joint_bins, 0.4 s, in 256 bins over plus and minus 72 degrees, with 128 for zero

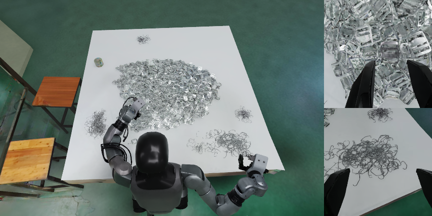R joints 26 -37 -90 -21 19 70 70, 81 -442 167, 78 -25 -58, -34 -94 -4, 82. L joints -81 42 -40 12 -24 84 -34, 385 122 81, 42 -19 -89, -68 -71 -17, 38. Camera -121 -19 1038, 49 -1 -87, -2 -100 0

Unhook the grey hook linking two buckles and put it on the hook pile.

128 128 128 128 128 128 128 255 113 151 93 90 75 136 140 95
